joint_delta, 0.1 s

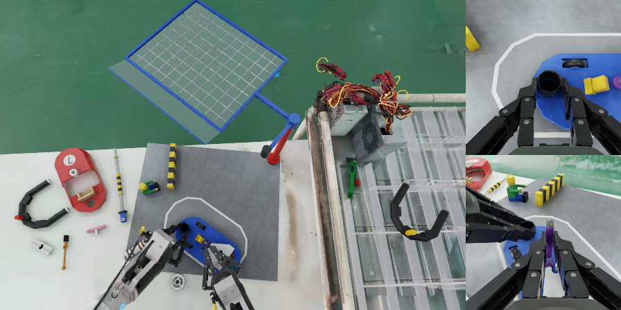R joints 24 -84 -29 65 0 -14 -89, 481 67 89, 83 49 -28, 51 -86 1, 8. L joints -57 54 59 -74 118 14 -72, 525 142 41, 63 -42 -65, -55 -83 0, 29. Camera 447 23 918, 34 -3 -94, 3 -100 4

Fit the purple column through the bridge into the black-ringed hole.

R502503486481556477462492 L500500500500500500500471
